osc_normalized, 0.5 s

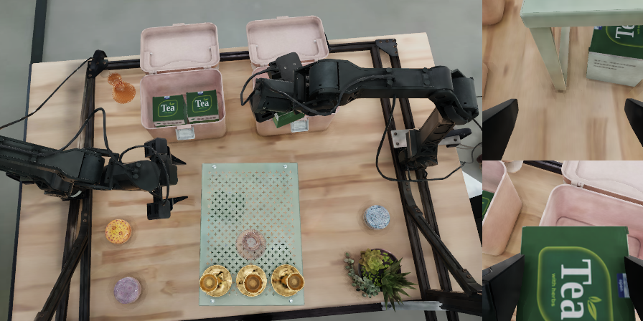R 131 -103 232, 54 15 -83, 29 -96 2, 66. L -29 155 115, 8 -68 -73, -99 0 -11, 79. Camera -258 20 1020, 28 -1 -96, -9 -100 -1

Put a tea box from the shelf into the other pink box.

[0.356, -0.273, -0.107, 0.019, -0.023, -0.406, -0.38, -0.253, -0.121, -0.185, -0.375, 0.132, -0.125, -1.00]
